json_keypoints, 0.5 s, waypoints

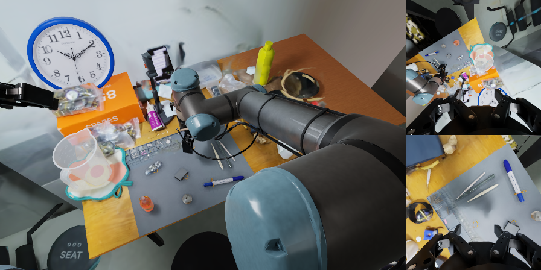R 536 74 48, 0 0 -100, -99 14 0, 88. L 377 355 432, 49 -2 -87, 2 100 -1, 88. Camera 85 -1 769, 56 4 -83, 4 -100 -2
{"right": {"points": [536.1, 74.0, 167.8, 589.3, 66.5, 47.7, 482.8, 81.9, 47.8]}, "left": {"points": [318.0, 357.4, 535.9, 378.4, 408.7, 430.9, 376.3, 301.1, 432.3]}}

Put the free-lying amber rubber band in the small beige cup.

{"right": {"points": [536.0, 78.1, 165.3, 589.5, 70.7, 45.4, 482.9, 85.2, 45.2]}}
